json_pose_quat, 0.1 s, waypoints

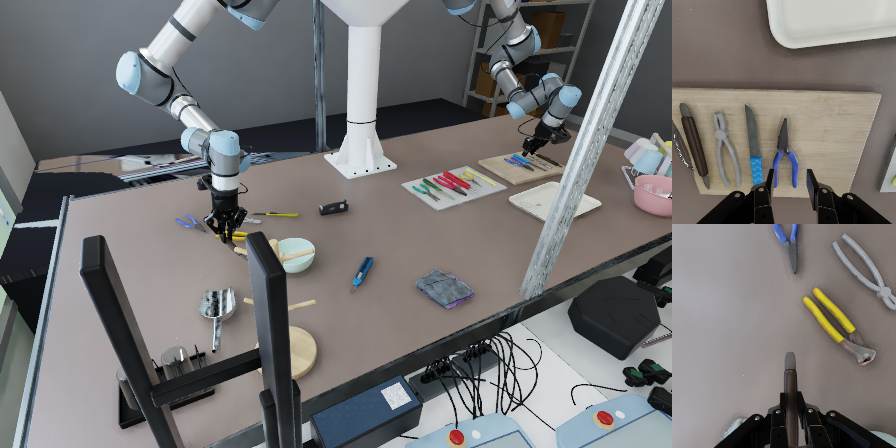R 453 -737 97, 1 -12 -99, -24 96 -12, 18. L 418 626 94, -34 2 -94, -6 -100 0, 42. Camera 1445 -870 789, -74 38 -56, 45 89 0
{"right": {"position": [0.453, -0.737, 0.097], "rotation": [0.003, 0.123, -0.991, 0.061], "gripper": 0.018}, "left": {"position": [0.418, 0.626, 0.094], "rotation": [0.006, -0.985, 0.029, 0.173], "gripper": 0.042}}

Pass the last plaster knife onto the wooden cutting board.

{"right": {"position": [0.504, -0.607, 0.099], "rotation": [0.003, 0.132, -0.989, 0.066], "gripper": 0.000}, "left": {"rotation": [0.009, -0.985, 0.035, 0.171]}}
